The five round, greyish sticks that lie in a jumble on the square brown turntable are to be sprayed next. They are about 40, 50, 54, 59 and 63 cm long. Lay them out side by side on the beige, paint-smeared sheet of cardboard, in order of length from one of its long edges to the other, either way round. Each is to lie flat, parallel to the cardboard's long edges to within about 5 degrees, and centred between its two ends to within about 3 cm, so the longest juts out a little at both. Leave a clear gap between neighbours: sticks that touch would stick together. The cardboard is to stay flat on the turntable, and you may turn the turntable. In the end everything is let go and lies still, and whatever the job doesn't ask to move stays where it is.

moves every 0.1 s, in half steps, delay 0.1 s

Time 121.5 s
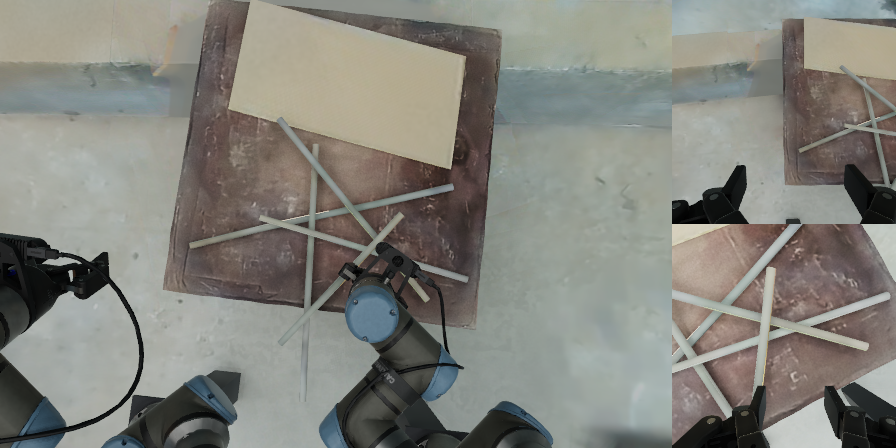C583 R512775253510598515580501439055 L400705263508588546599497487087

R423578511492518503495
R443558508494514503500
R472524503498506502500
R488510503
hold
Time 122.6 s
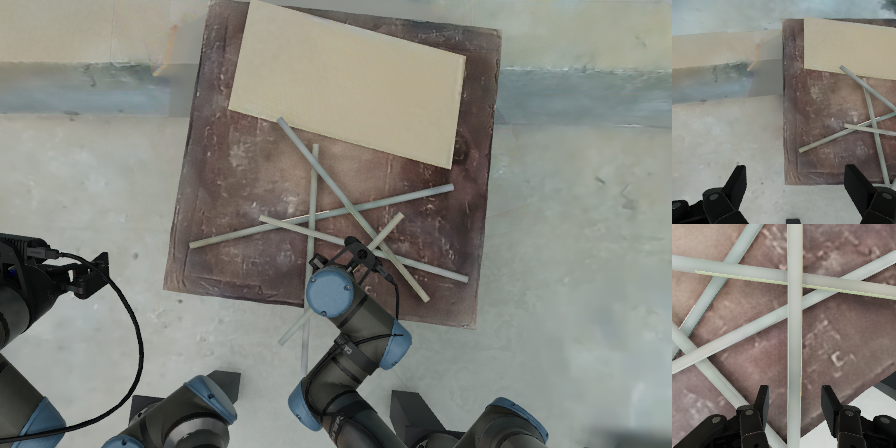C583 R500793255509599510573500432050 L400705263508588546599497487087

R500550498
R500534500
R500514500
R500508500
R502500498500502500460
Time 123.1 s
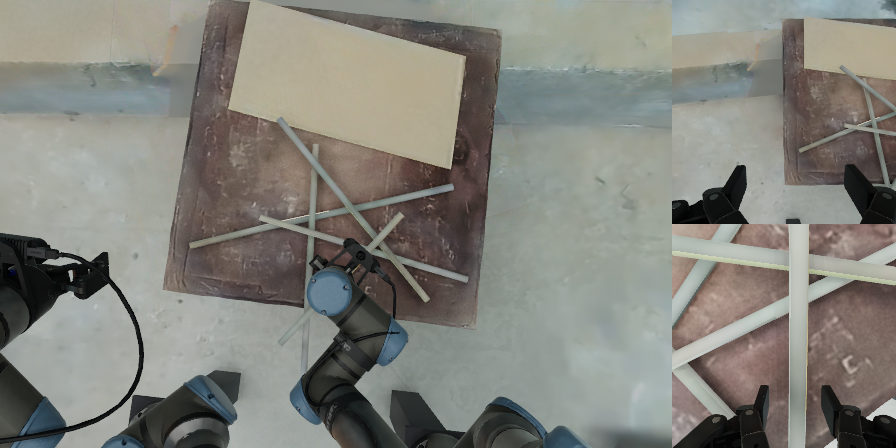C583 R500800255509599510573500432050 L400705263508588546599497487087

R502500500500502500460
R502498498500502500460
R500500500500500500470
R500500500500500500483
R500500500500500500483
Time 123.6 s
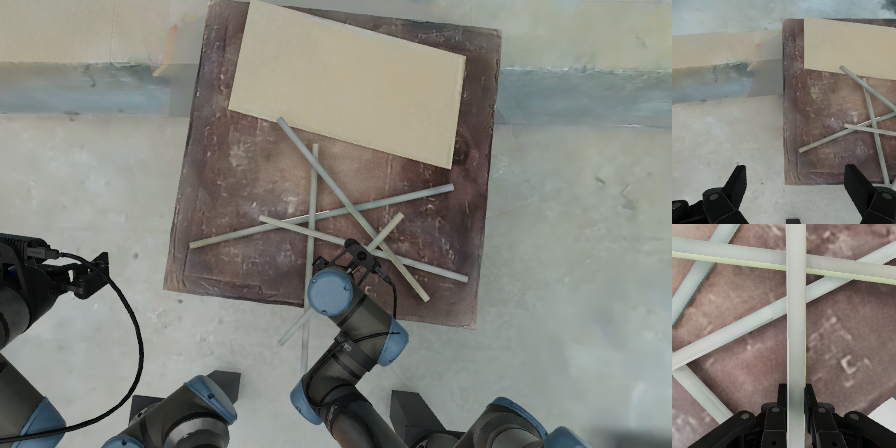C583 R500800255509599510573500432017 L400705263508588546599497487087

R500500500500500500483
hold
R500474500
R500448502
R496418538500512502490
R497410574500524504490
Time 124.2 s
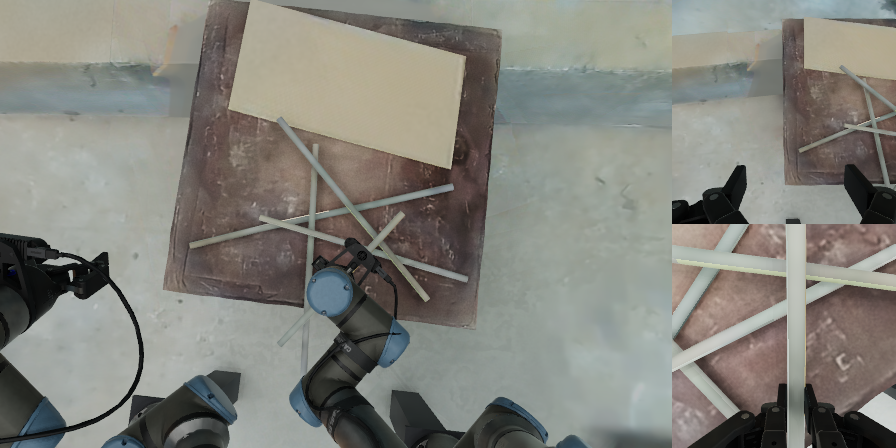C583 R500792256509599510572500431017 L400705263508588546599497487087

R496438626499542506490
R496474648497550506490
R496500666497558506490
R496498664497556508490
R498500665497556508490
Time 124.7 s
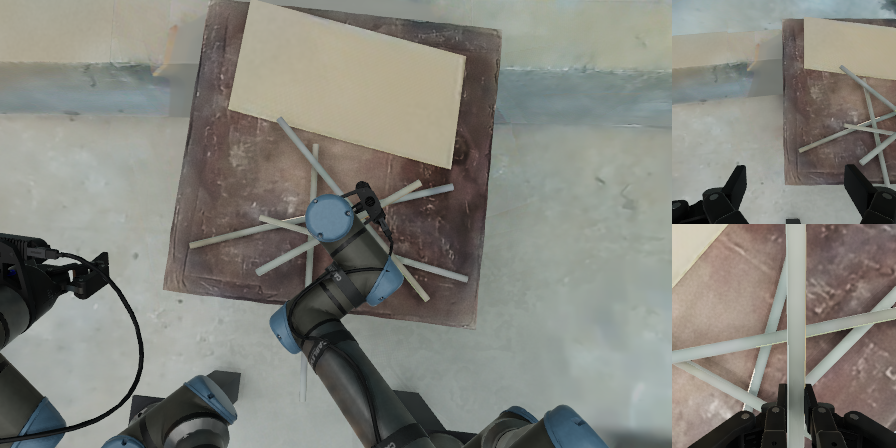C583 R499784289507600505540502408017 L400705263508588546599497487087

R496498664497556508490
R496500664497556506490
R496500666497556506490
R496502664497556506490
R496500664497558508490
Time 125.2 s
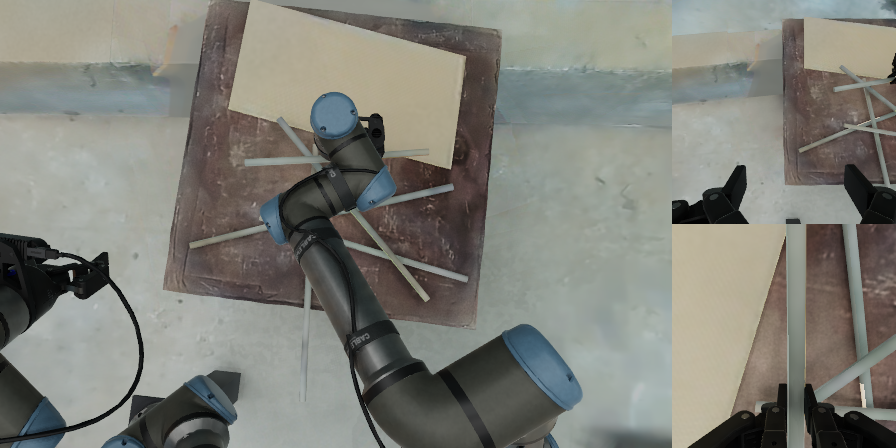C583 R498783328503600501496501400017 L400705263508588546599497487087

R497546630497546506490
R500590600498534504490
R500610546500516502490
R500592522500506500490
R500562498
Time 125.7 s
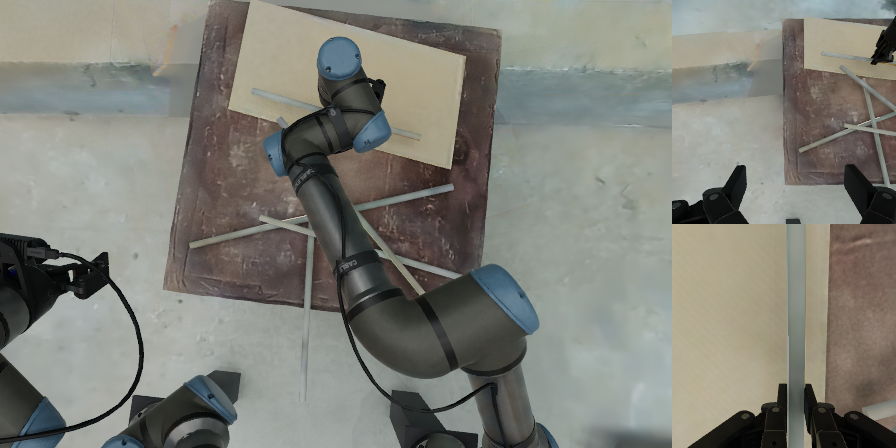C583 R497799348500600500473500404017 L400705263508588546599497487087

R500544500
R500518500
R500510500
R500504498500500500514
R500504498500500500513
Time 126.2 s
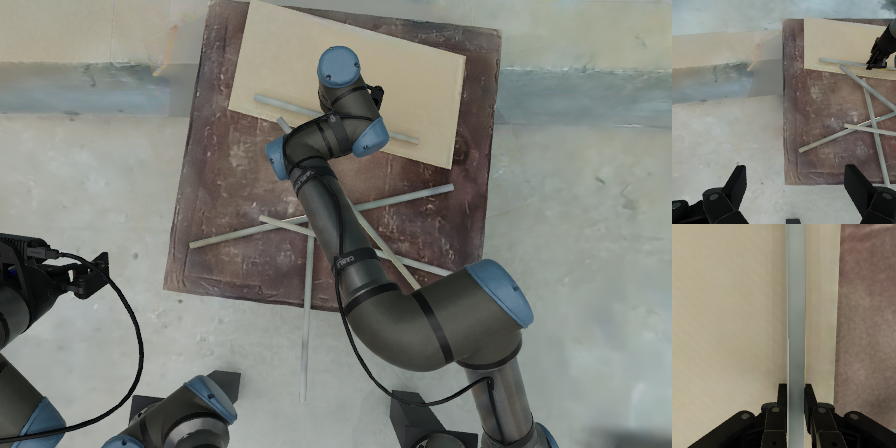C583 R497804348500600500473500404017 L400705263508588546599497487087

R500502500500500500513
hold
hold
hold
hold
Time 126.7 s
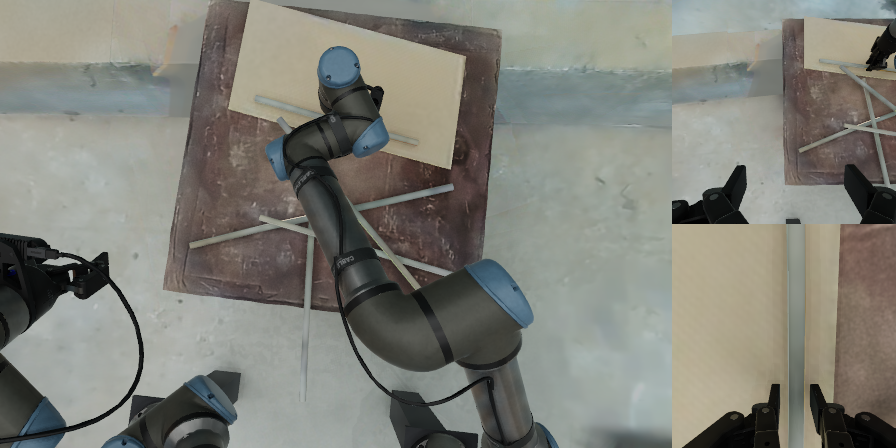C583 R497804348500600500473500404030 L400705263508588546599497487087

R500478500
R500454500
R505418472502510502500
R509400447502518502500
R516424395502536502508
R519458365502544502508
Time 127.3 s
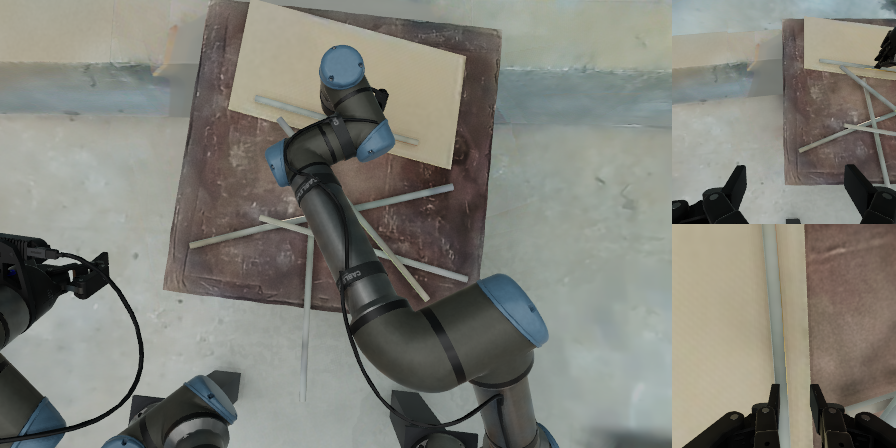C583 R499790339500600500463500407031 L400705263508588546599497487087

R523482344504552502512
R523480348504550504505
R522484355504548504509
R521484363502546504505
R516488395502534502506
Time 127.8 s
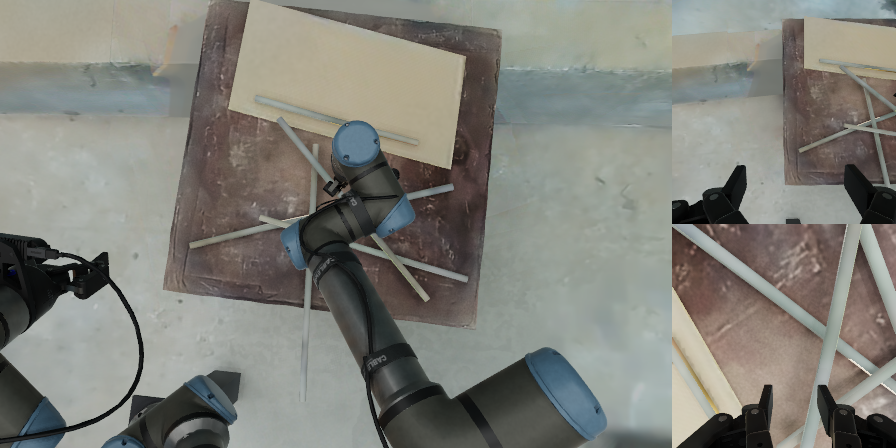C583 R504787304498600502430500429048 L400705263508588546599497487087

R514490423502526502500
R505494464502512500500
R501496486
hold
hold
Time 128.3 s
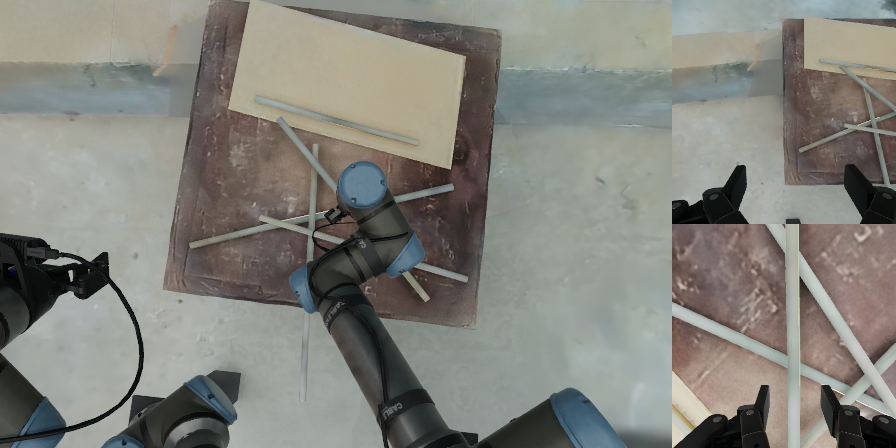C583 R506786294498600503422500437050 L400705263508588546599497487087

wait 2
R500522500
R502546498
R502564496
R502566496
R502550498
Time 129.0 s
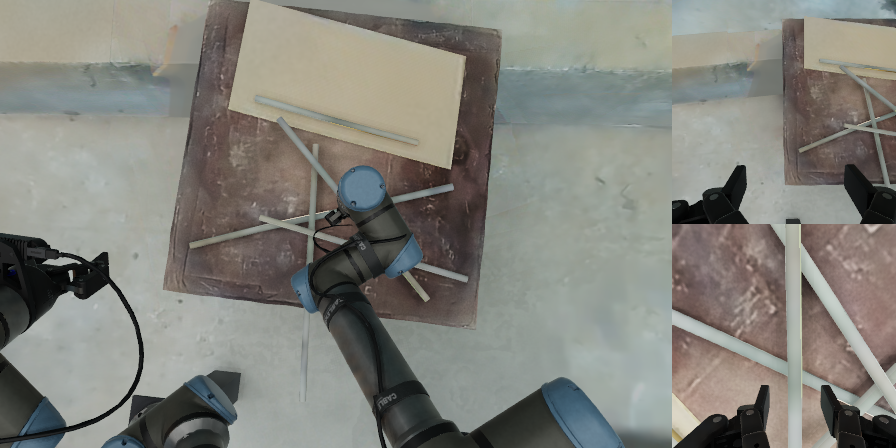C583 R506795294497600504422500437050 L400705263508588546599497487087

R502536498
R500516500
R500508498
R500500498500500500460
R500498498500500500460
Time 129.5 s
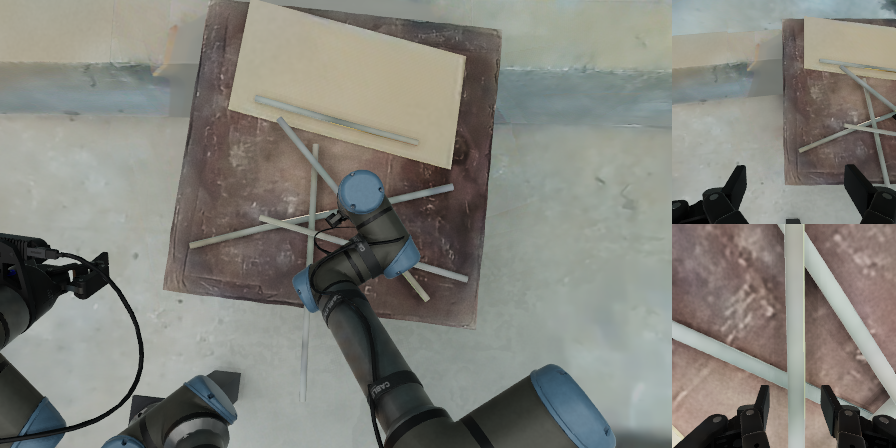C583 R506799294498600503422500437047 L400705263508588546599497487087

R502498500500500500460
R502498500500500500471
R502498500500500500484
R500498500500500500484
R500498500500500500484
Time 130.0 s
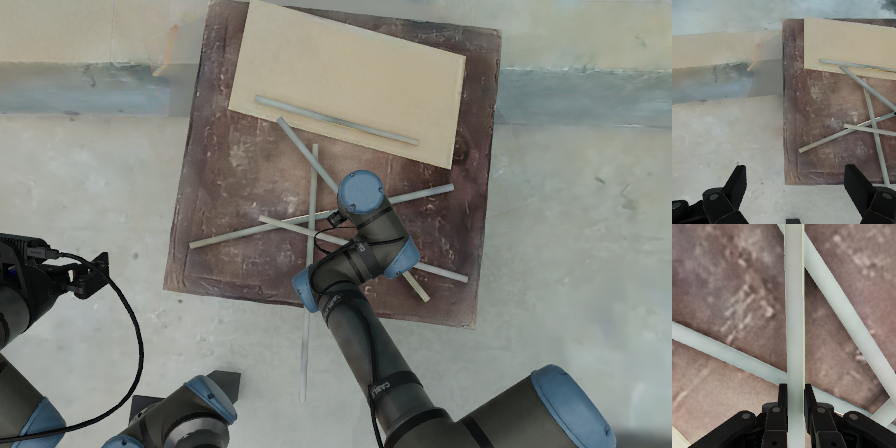C583 R506799294498600503422500437016 L400705263508588546599497487087

R500476500
R500452502
R499426534500492500490
R498416564500484500490
R497446612500474498490
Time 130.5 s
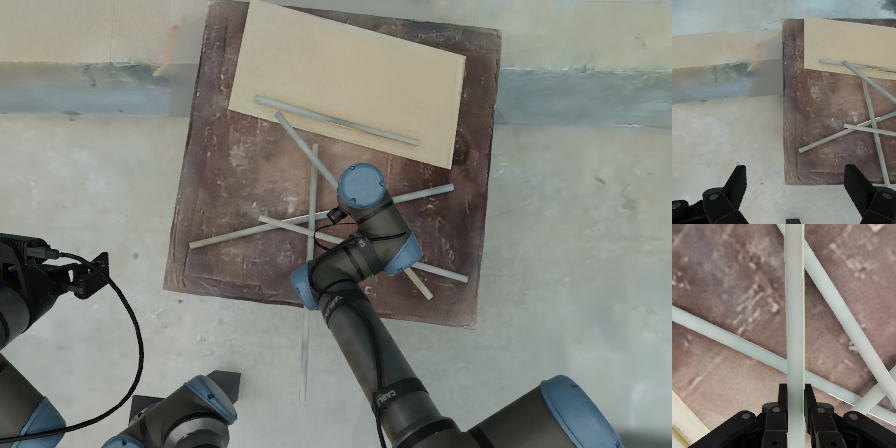C583 R506788299498600503425500433016 L400705263508588546599497487087

R497486636498468498490
R497516654498464498490
R495516654498464498490
R495516652498464496490
R495516654498464496490
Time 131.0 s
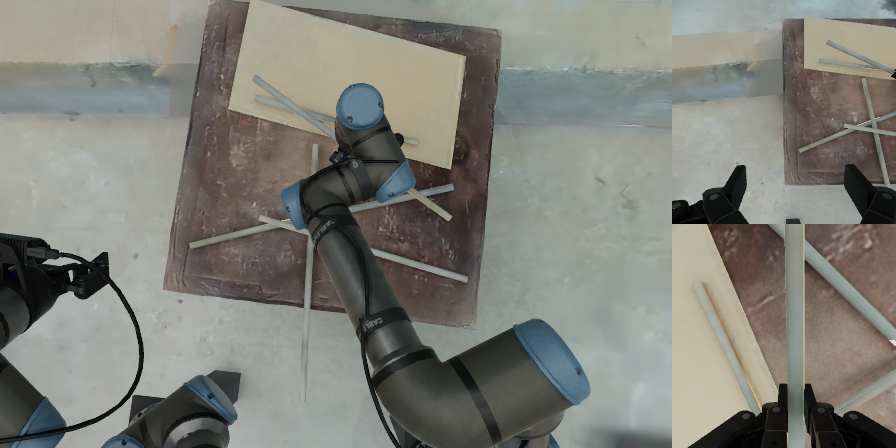C583 R505787333499600502446501416016 L400705263508588546599497487087

R497516654498464496490
R497518654500466498490
R497542636498470498490
R499566616498474498490
R498582566498484498490
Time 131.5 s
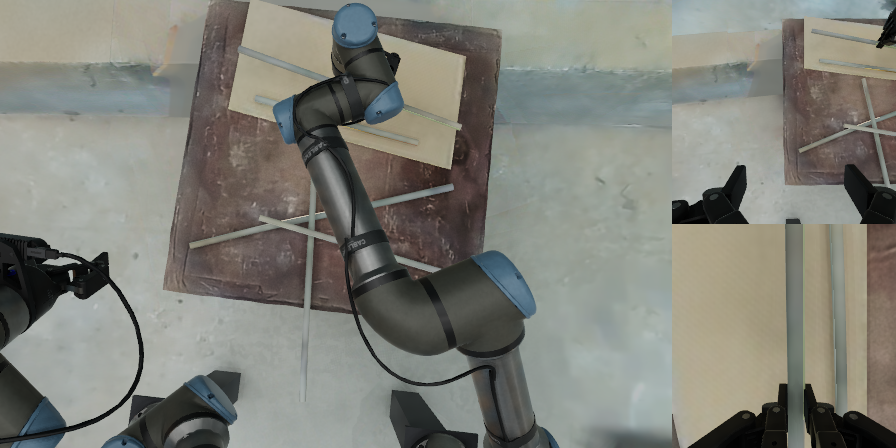C583 R504793366500600502469502405016 L400705263508588546599497487087

R501580528500492500490
R502558502
R500540500
R500520500
R500512498
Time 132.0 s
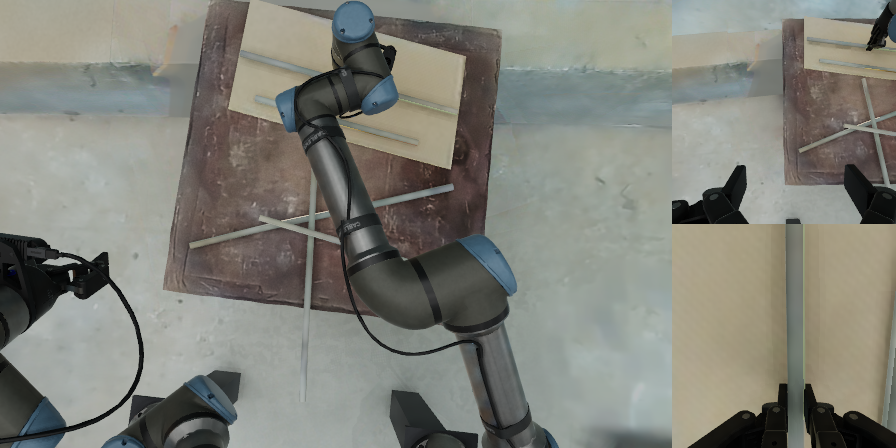C583 R504804370500600502473502404016 L400705263508588546599497487087

R500506500500500500514
R500506498500500500514
R498502500500500500514
R500502500498500500505
hold
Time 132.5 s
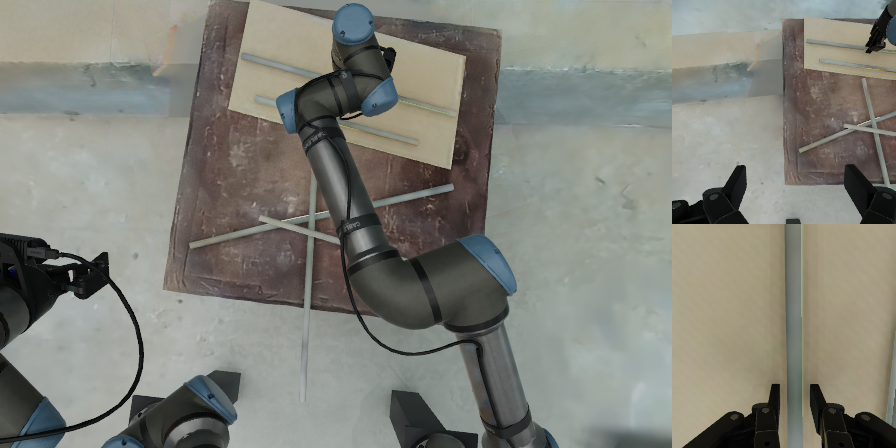C583 R504804370500600502473502404030 L400705263508588546599497487087

R500504500
R500504498
hold
hold
hold
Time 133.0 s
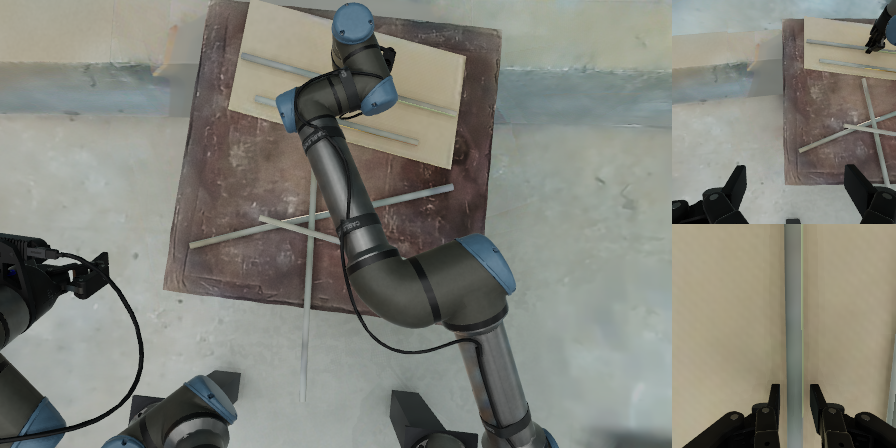C583 R504805370500600501473501404030 L400705263508588546599497487087

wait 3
R500474500
R500452500
R501422470
R504412440
R509436390502500502500
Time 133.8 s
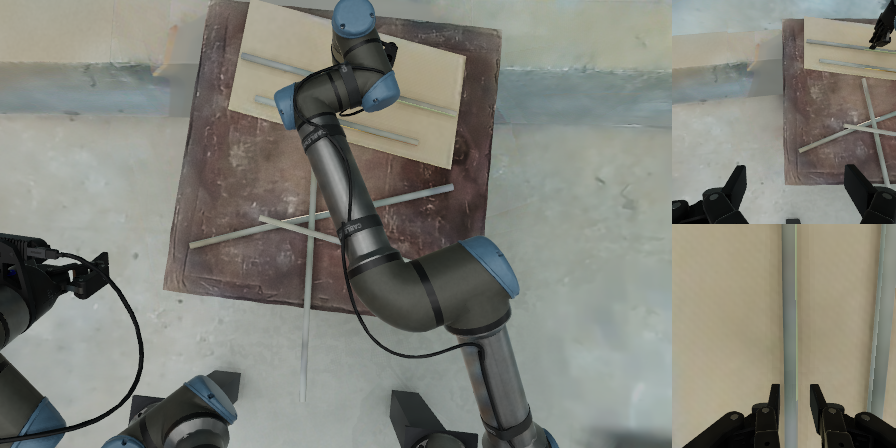C583 R504793365500600501473501404030 L400705263508588546599497487087

R511472362
R516498341502500504507
R513496343500500504507
R513498343500500504509
R513498343500500504500
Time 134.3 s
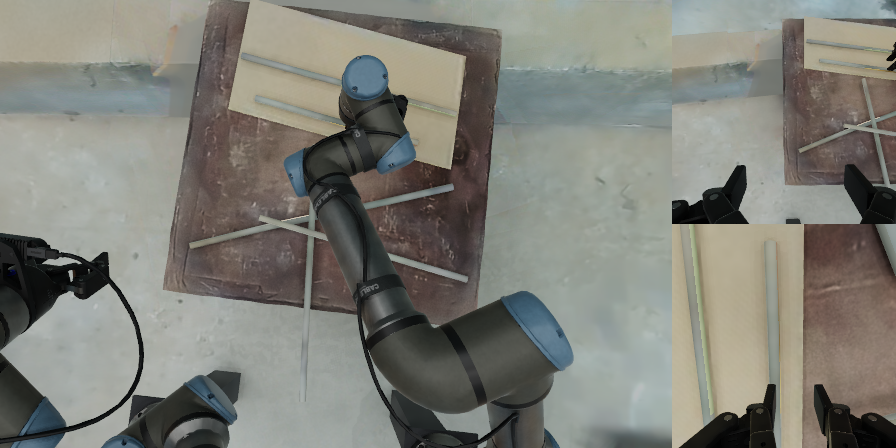C583 R507790331498600501473501404038 L400705263508588546599497487087

R513498343502500504506
R513498343
R513500343500500504506
R515500343
R515500351500500504505
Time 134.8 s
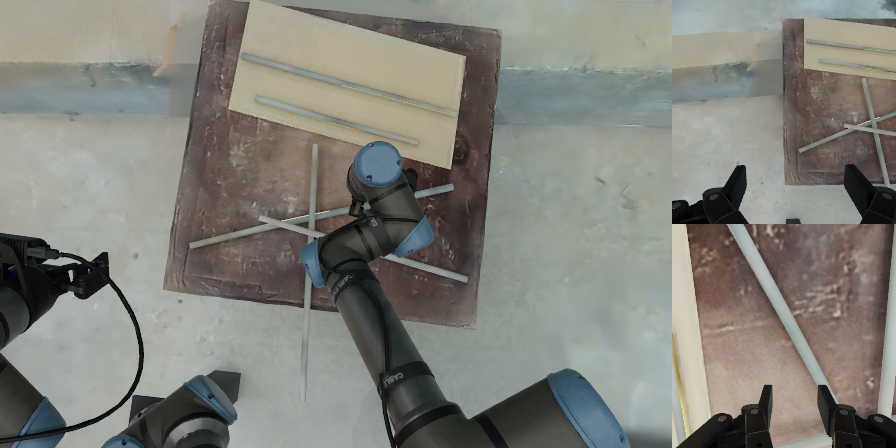C583 R511789295495600501473500404047 L400705263508588546599497487087

R512500358
R508500394
R506500420500500502500
R504500464
R502502482
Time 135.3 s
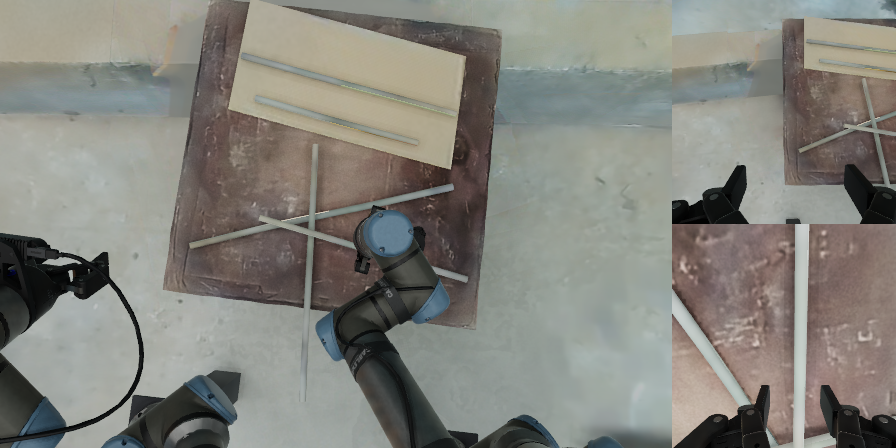C583 R513789272493600502473500404049 L400705263508588546599497487087

hold
hold
R502526498
R502548498500502500500
R502566498
R502566498
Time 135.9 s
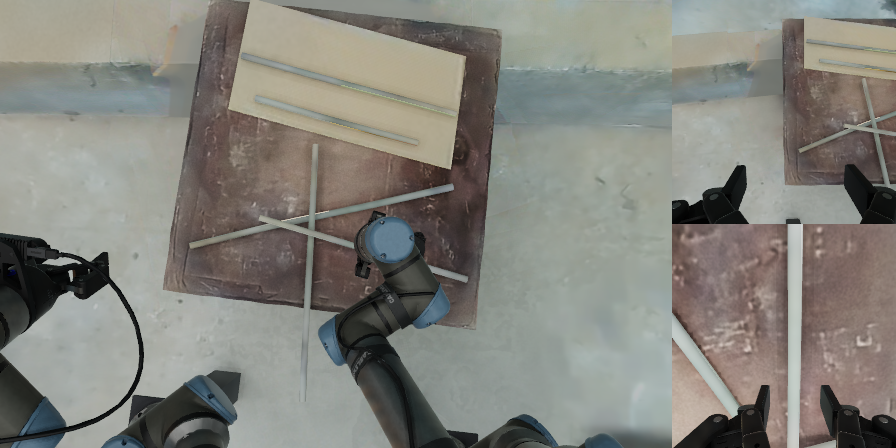C583 R513795272493600502472500404049 L400705263508588546599497487087

R502552498
R502536498
R502516500
R502510498
R502502498500500500460
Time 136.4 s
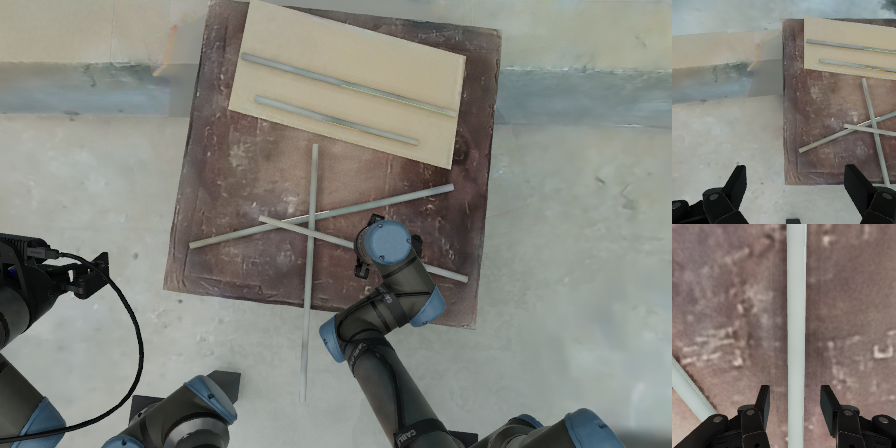C583 R513803271493600502472500404049 L400705263508588546599497487087

R500500498500500500460
R500500500500500500460
R500500500500500500471
R500502500500500500485
R500502500500500500486
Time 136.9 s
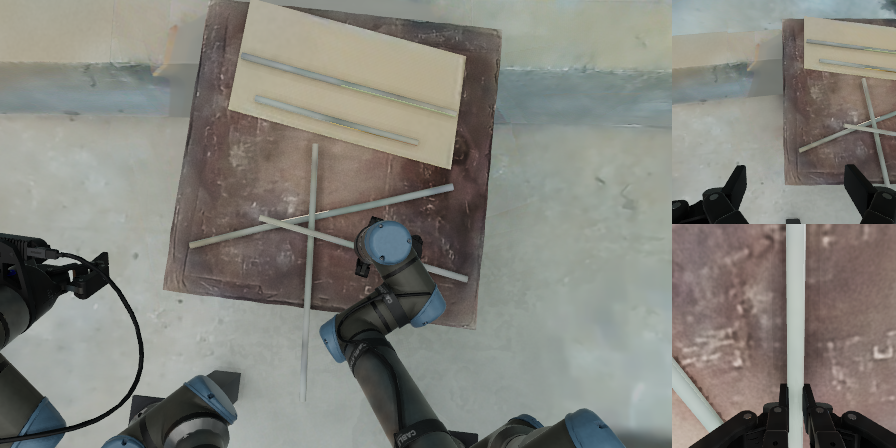C583 R513803271493600502472500404015 L400705263508588546599497487087

R500478500500500500486
R502454500
R495424530
R492412560
R484438607500500498490
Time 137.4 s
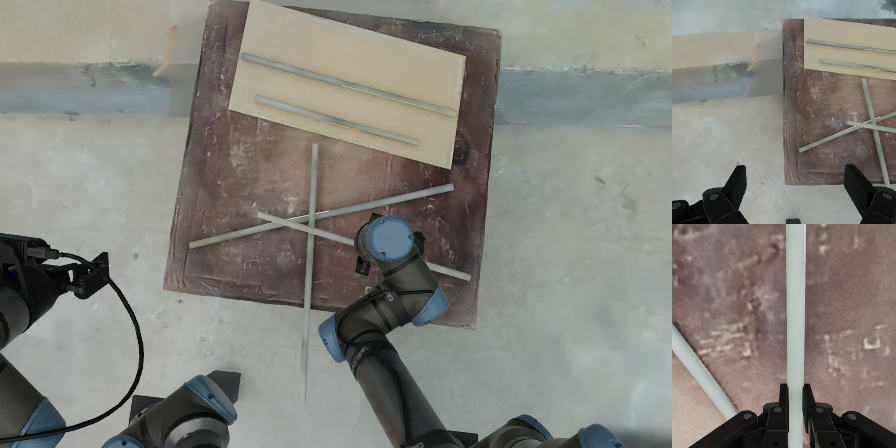C583 R512792276493600502472500404015 L400705263508588546599497487087

R481474633498500496490
R477504652
R479504653498500496490
R479506651498500496490
R479506651499500494490
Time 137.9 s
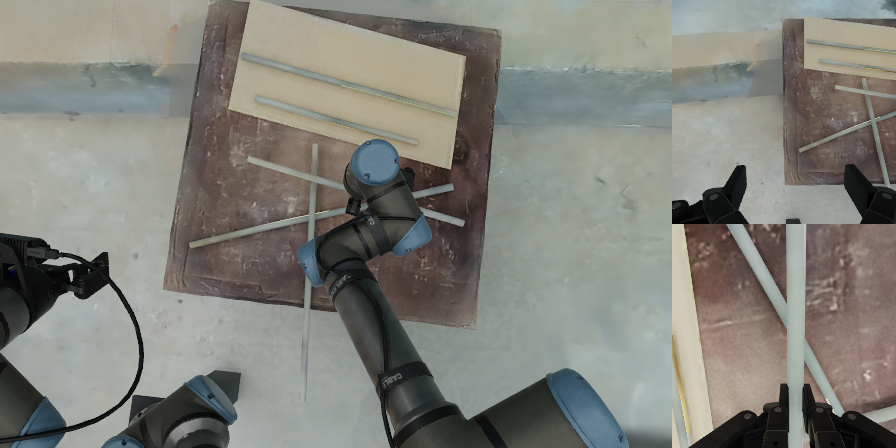C583 R507788309495600501472500404015 L400705263508588546599497487087

R479506651
R479506651498498496490
R481506651
R479508651498500496490
R483532633
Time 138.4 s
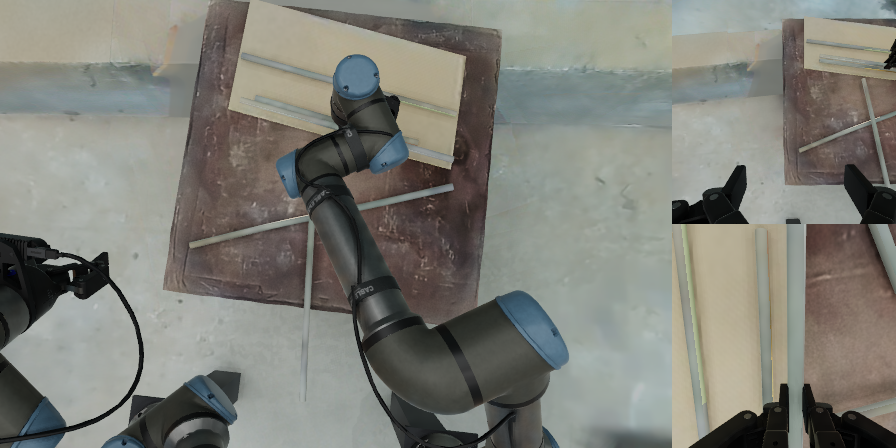C583 R502789344498600500473500404015 L400705263508588546599497487087

R485558615498500496490
R494576564
R497574528
R502556500
R502538500
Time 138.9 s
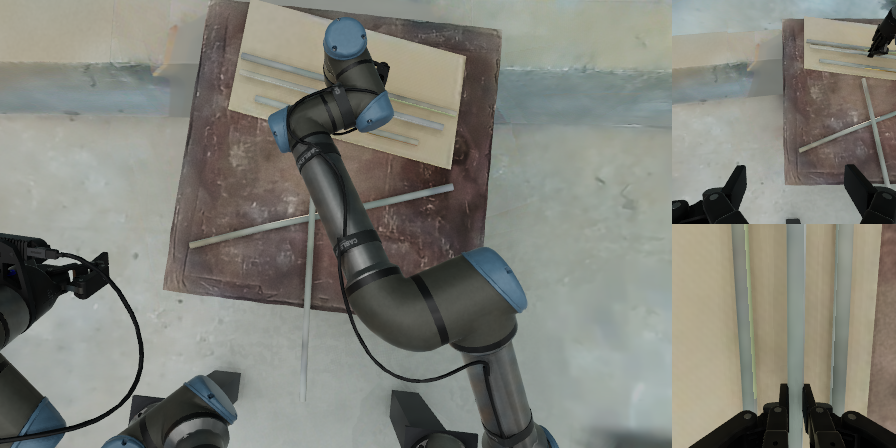C583 R500802359500600500473500404015 L400705263508588546599497487087

R502518500
R502510498
R502506500500500500516
R502504500500500500516
R502502500500500500516
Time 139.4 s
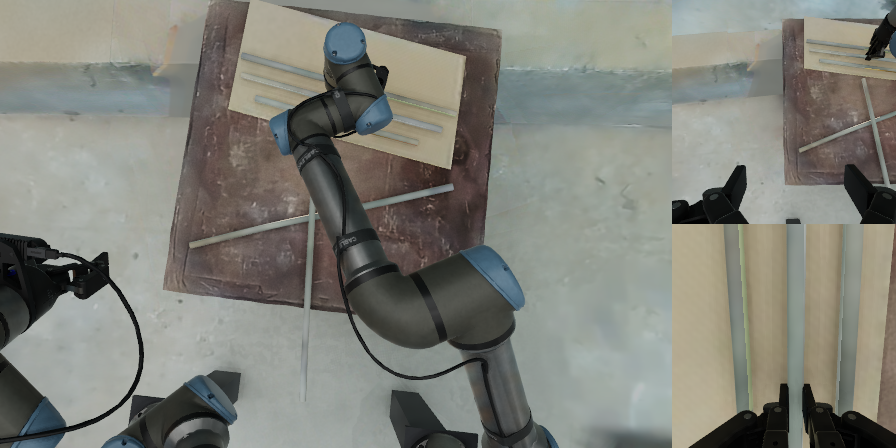C583 R500804359500600500473500404025 L400705263508588546599497487087

R502502500500500500506
hold
hold
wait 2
R500478500
R500454500
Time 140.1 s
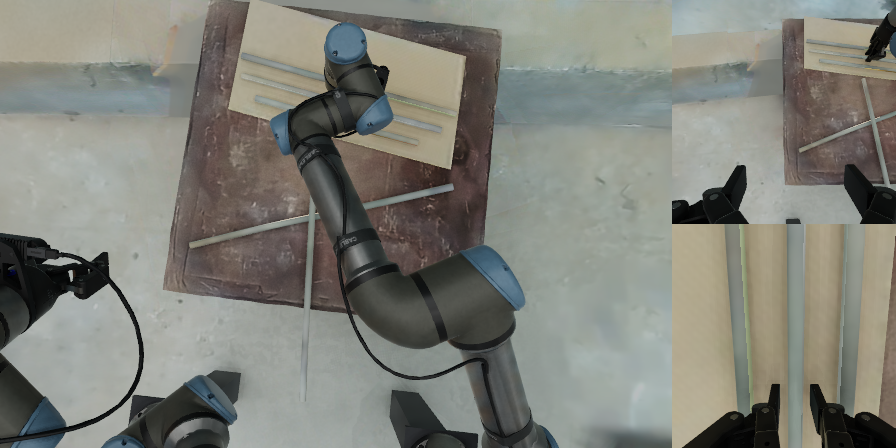C583 R500804359500600500473500404030 L400705263508588546599497487087

R495422471500510500500
R489404447502520500500
R480434396502536500500
R475470369504546502500
R471498346504554502507
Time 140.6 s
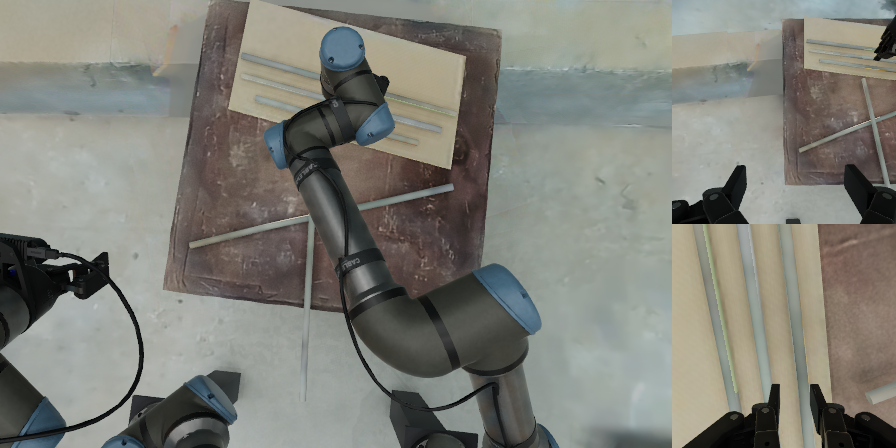C583 R497791342500600500455500411030 L400705263508588546599497487087

R471496348504554502507
R471498348504554500508
R473498349504554502500
R473498349504554502500
R473498349504554502500
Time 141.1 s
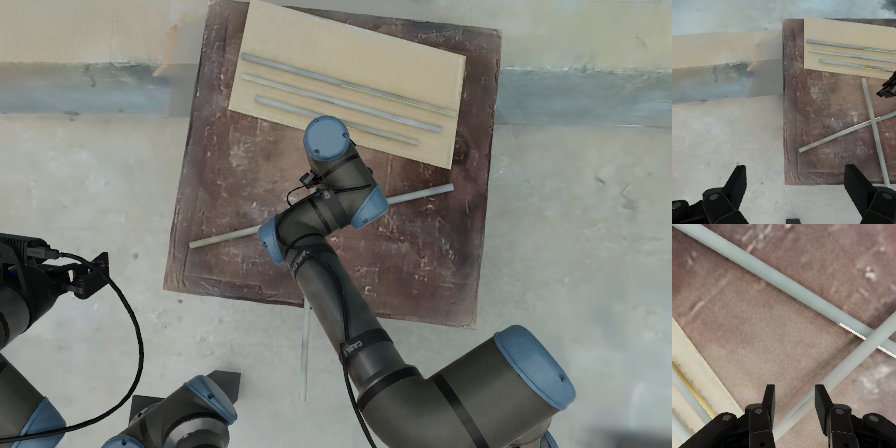C583 R491792307499600503421501439039 L400705263508588546599497487087

R471498348504554502505
R471500348504554502505
R471500348504554502507
R473500349504554502500
R474500357504552502505
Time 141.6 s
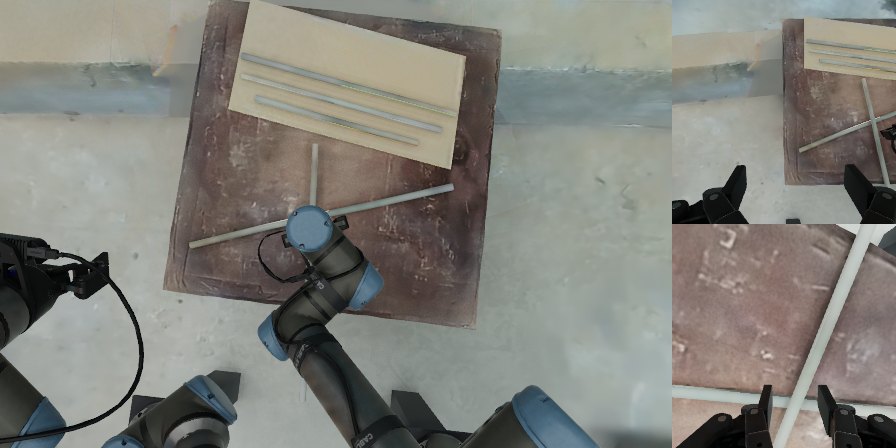C583 R485792272500600506403501478047 L400705263508588546599497487087

R475500365502548502500
R480500400502536502500
R485498426502526500500
R493498465502512500500
R495498485
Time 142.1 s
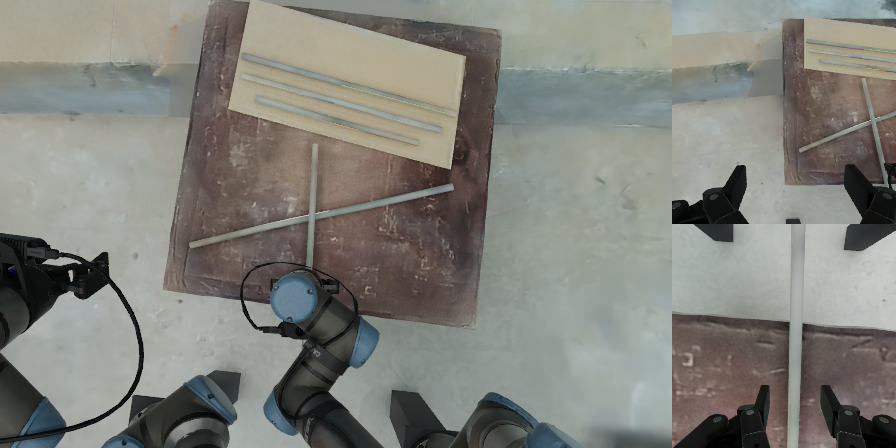C583 R481793250501600507400501505049 L400705263508588546599497487087

hold
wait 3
R500522502
R500544502
R502566500
R502566500
